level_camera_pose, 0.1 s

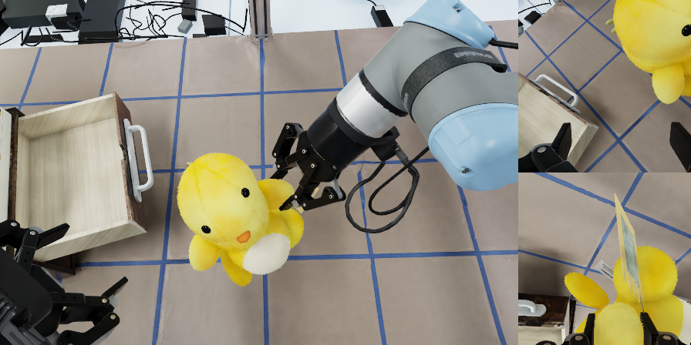R 10 488 189, -56 78 -27, 43 -1 -90, 43. L -207 374 72, 21 79 58, 74 26 -62, 88. Camera 784, -4 91 42, 100 5 0
R502622297444578473543499410043 L448594268521579558574526438088

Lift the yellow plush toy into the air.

R493616297437577489516500401004 L450591266527576559572525435088
